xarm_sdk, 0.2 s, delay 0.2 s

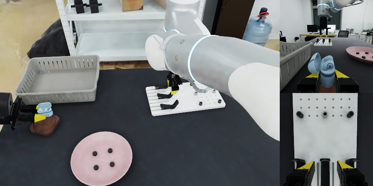R 766 -83 65, 1 0 -100, -99 -16 -1, 40. L 642 402 55, 18 -95 -26, -98 -18 0, 22. Camera 81 34 704, 72 1 -70, 0 -100 -1
right.set_servo_cartesian([766.0, -83.2, 64.6, -179.6, -0.1, -80.7])
right.set_gripper_position(400)
left.set_servo_cartesian([642.1, 402.4, 55.0, 179.8, -74.8, -79.3])
left.set_gripper_position(223)

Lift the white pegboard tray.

right.set_servo_cartesian([765.7, -83.2, 64.7, -179.6, -0.1, -80.7])
left.set_servo_cartesian([640.1, 414.0, 41.6, 178.9, -74.6, -78.2])
left.set_gripper_position(0)
